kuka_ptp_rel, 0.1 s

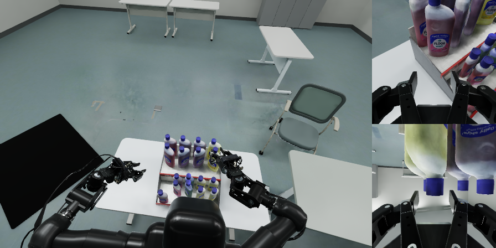R joints 81 -47 7 108 -73 3 -38, 520 -150 350, 90 29 -33, -31 95 -1, 54. L joints -58 90 -21 -107 93 -22 -28, 381 282 309, 61 -50 -61, -64 -77 0, 55. Camera -42 8 1223, 65 4 -76, 9 -100 3

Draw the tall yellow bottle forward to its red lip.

R: PTP_REL {A1 -0.12, A2 0.63, A3 -0.17, A4 -0.69, A5 -0.11, A6 0.05, A7 0.04}
R: GRIP(43.4)
L: GRIP(54.4)
